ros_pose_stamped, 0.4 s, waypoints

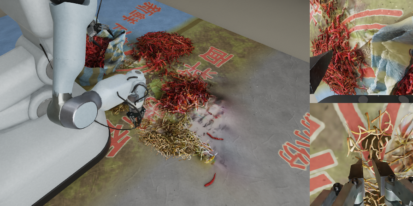R 166 -240 14, 0 0 -100, 97 -25 0, 15. L 379 218 202, 39 -43 -81, -65 49 -58, 101. Camera -344 -845 990, 51 48 -72, 69 -73 0
right_pose: {position: {x: 0.1661, y: -0.2399, z: 0.0142}, orientation: {x: -0.789, y: -0.614, z: 0.000, w: 0.003}}
right_gripper: {position: 0.0153}
left_pose: {position: {x: 0.3794, y: 0.2181, z: 0.2018}, orientation: {x: -0.408, y: 0.860, z: -0.293, w: 0.088}}
left_gripper: {position: 0.1011}

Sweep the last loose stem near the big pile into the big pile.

right_pose: {position: {x: 0.1651, y: -0.2752, z: 0.0142}, orientation: {x: -0.793, y: -0.609, z: -0.001, w: 0.000}}
right_gripper: {position: 0.0147}
left_pose: {position: {x: 0.3794, y: 0.2192, z: 0.2020}, orientation: {x: -0.406, y: 0.863, z: -0.287, w: 0.088}}
left_gripper: {position: 0.1014}
